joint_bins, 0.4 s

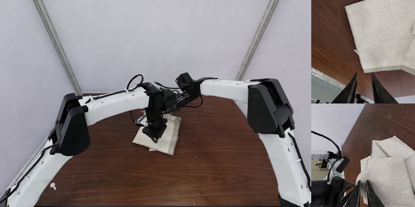R joints 30 132 110 -40 -53 -1, 391 -20 129, -15 82 -55, 64 -34 -69, 11. L joints -53 141 131 -78 6 -111, 277 -1 78, -5 -11 -99, 85 -53 1, 30. Camera -79 6 575, 77 0 -63, 0 -100 0

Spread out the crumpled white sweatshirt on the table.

128 128 128 128 128 128 0 127 128 128 128 127 129 83
